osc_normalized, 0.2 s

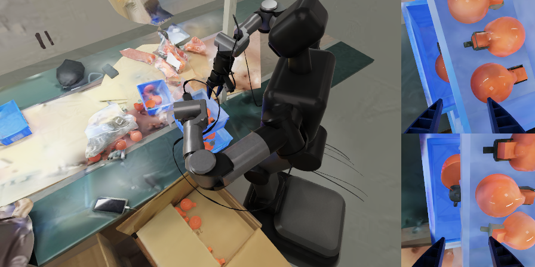R 359 -101 251, 12 22 -97, 52 82 25, 44. L 368 96 251, 17 -47 -87, -71 -67 22, 45. Camera 49 744 1148, 24 -54 -81, -91 -41 0

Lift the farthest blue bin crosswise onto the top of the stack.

[-0.001, -0.004, 0.070, 0.000, 0.000, 0.000, 0.12, 0.004, 0.006, 0.074, 0.000, 0.000, 0.000, 0.12]
